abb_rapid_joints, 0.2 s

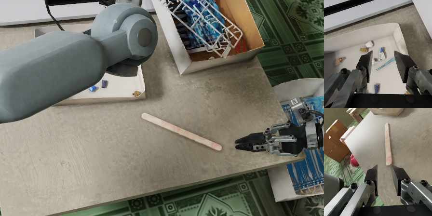R joints -33 28 -31 73 63 -9 -64, 405 -210 37, 10 90 -42, 77 -34 -54, 23. L joints 3 -61 48 -89 -104 30 -56, 629 33 79, 60 -13 -79, -20 -98 1, 36. Camera 3 199 855, 50 -26 -83, -13 -97 22
T_ROB_R: MoveAbsJ [-33.4,27.8,-30.6,73.2,62.7,-8.6,-64.5], vmax, fine, tool0;
T_ROB_R: g_MoveTo 22.5;
T_ROB_L: MoveAbsJ [2.8,-61.0,47.9,-88.8,-104.4,29.9,-56.1], vmax, fine, tool0;
T_ROB_L: g_MoveTo 36.1;

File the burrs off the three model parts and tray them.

T_ROB_R: MoveAbsJ [-32.9,22.7,-29.2,78.4,64.4,-11.4,-64.4], vmax, fine, tool0;
T_ROB_R: g_MoveTo 64.9;
T_ROB_L: MoveAbsJ [-1.4,-59.5,47.4,-93.4,-112.2,32.3,-62.0], vmax, fine, tool0;
T_ROB_L: g_MoveTo 78.1;
